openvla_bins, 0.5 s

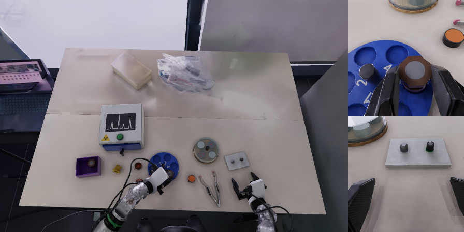R 282 252 948, -28 -63 73, 96 -23 17, 81. L -19 237 939, 68 -24 69, 60 72 -34, 30. Camera 985, 0 -43 -90

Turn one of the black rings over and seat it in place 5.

94 123 118 116 118 66 219 120 110 92 140 141 118 0
